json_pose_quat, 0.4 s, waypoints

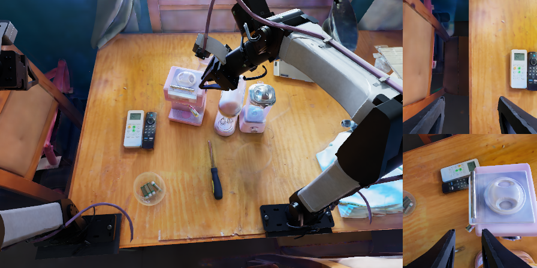R 317 -54 248, 10 67 -73, 95 -28 -12, 24. L 279 350 315, 47 1 -88, 0 -100 -1, 48. Camera -78 -3 716, 46 -6 -89, -6 -100 4
{"right": {"position": [0.317, -0.054, 0.248], "rotation": [0.261, -0.756, -0.542, -0.257], "gripper": 0.024}, "left": {"position": [0.279, 0.350, 0.315], "rotation": [0.007, -0.970, 0.001, -0.243], "gripper": 0.048}}

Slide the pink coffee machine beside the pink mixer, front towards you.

{"right": {"position": [0.318, -0.052, 0.252], "rotation": [0.266, -0.751, -0.543, -0.265], "gripper": 0.025}, "left": {"gripper": 0.049}}
